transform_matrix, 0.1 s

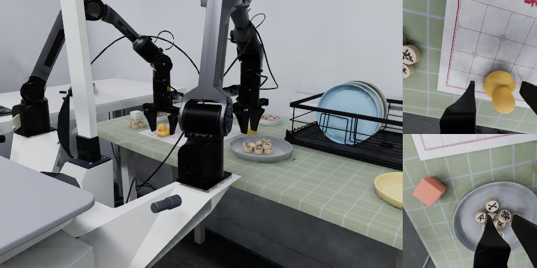R 347 -219 68, 0 -1 -100, 95 -30 0, 36. L 308 80 23, -1 0 -100, 8 -100 0, 69. Camera -567 -676 372, 79 54 -30, 57 -82 0
right matrix: 0.302 0.953 0.003 0.347 0.953 -0.302 -0.005 -0.219 -0.004 0.004 -1.000 0.068; gripper: 0.036
left matrix: 0.997 0.076 -0.010 0.308 0.076 -0.997 0.003 0.080 -0.010 -0.004 -1.000 0.023; gripper: 0.069

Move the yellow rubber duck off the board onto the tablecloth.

right matrix: 0.302 0.953 0.003 0.347 0.953 -0.302 -0.005 -0.219 -0.004 0.005 -1.000 0.068; gripper: 0.035
left matrix: 0.997 0.082 -0.001 0.309 0.082 -0.997 0.000 0.079 -0.001 0.000 -1.000 0.019; gripper: 0.031
